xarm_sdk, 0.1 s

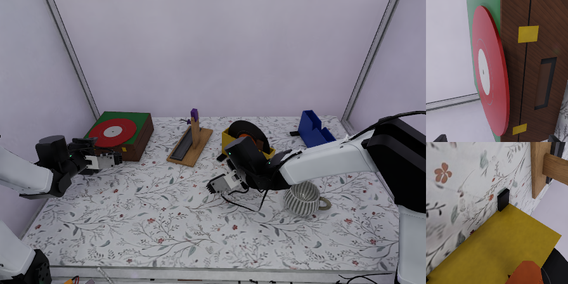R 371 -59 97, 79 17 -58, 43 52 74, 14. L 422 417 116, 94 -7 -34, -34 3 -94, 71. Camera -166 -6 654, 76 3 -65, 3 -100 -2
right.set_servo_cartesian([370.7, -58.6, 96.9, 128.3, 19.7, 117.3])
right.set_gripper_position(126)
left.set_servo_cartesian([421.9, 417.4, 116.4, -109.9, 0.2, -94.3])
left.set_gripper_position(634)

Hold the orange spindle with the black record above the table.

right.set_servo_cartesian([372.6, -50.9, 126.3, 124.5, 18.2, 116.1])
right.set_gripper_position(0)
left.set_servo_cartesian([421.9, 417.4, 116.4, -109.9, 0.0, -94.2])
left.set_gripper_position(633)
